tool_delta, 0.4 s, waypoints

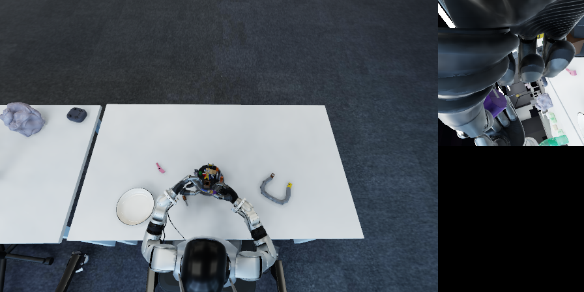R -5 913 271, -67 -73 -12, -30 12 95, 18, tips -41 77 128, -38 109 127, -32 75 77, -47 78 73, -57 81 60. L -59 871 278, 94 -13 -33, 27 -31 91, 23, tips 14 79 131, 11 115 130, 14 81 76, 29 84 75, 42 84 66. Camera 1121, 2 88 48, 100 -2 0

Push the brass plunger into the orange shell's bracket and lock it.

R516532467491474470482t500500500i500500500m500500500 L480527434464519509505t500500500i500500500l500500500
